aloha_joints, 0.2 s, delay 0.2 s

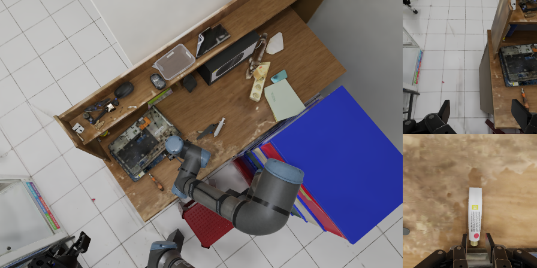R joints -61 -99 -126 -45 90 204, 450 -171 46, 0 0 -100, -8 100 0, 31. L joints -45 -53 -111 -86 69 41, 374 319 420, 48 -3 -88, -1 -100 3, 87. Camera 291 -187 1345, 13 -10 -99, -60 -80 0
[-0.787, -0.927, -1.939, -1.501, 1.207, 0.714, 1.00, -1.058, -1.731, -2.204, -0.779, 1.569, 3.561, 0.35]

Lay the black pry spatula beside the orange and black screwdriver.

[-0.787, -0.927, -1.939, -1.501, 1.207, 0.714, 1.00, -1.063, -1.729, -2.202, -0.781, 1.569, 3.541, 0.35]
